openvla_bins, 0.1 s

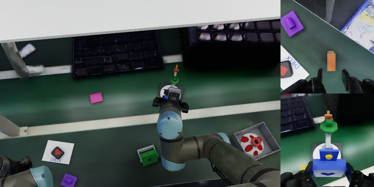R 131 28 987, 15 -24 96, 98 20 -10, 63. L -452 310 893, 0 43 90, -77 58 -27, 40. Camera 1024, 0 -43 -90

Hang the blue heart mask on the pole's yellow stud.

128 128 128 128 128 128 153 128 128 128 128 128 128 115
